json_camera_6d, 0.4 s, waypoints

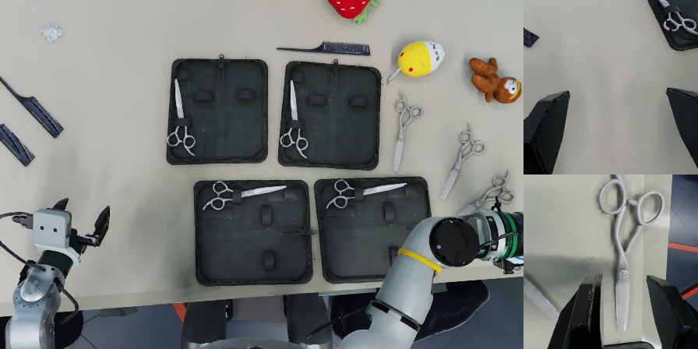R 434 141 795, 20 28 94, 5 95 -30, 35. L -307 58 751, 13 -71 69, 99 17 -1, 70. Camera 845, 2 -19 -98
{"right": {"position": [0.434, 0.141, 0.795], "rotation": [0.978, -0.106, -0.181, 0.048, 0.953, -0.298], "gripper": 0.035}, "left": {"position": [-0.307, 0.058, 0.751], "rotation": [0.107, -0.687, -0.719, 0.986, 0.168, -0.013], "gripper": 0.070}}

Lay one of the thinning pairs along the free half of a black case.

{"right": {"position": [0.435, 0.149, 0.825], "rotation": [0.978, -0.091, -0.186, 0.032, 0.954, -0.297], "gripper": 0.035}, "left": {"position": [-0.307, 0.058, 0.751], "rotation": [0.107, -0.687, -0.718, 0.986, 0.167, -0.013], "gripper": 0.070}}
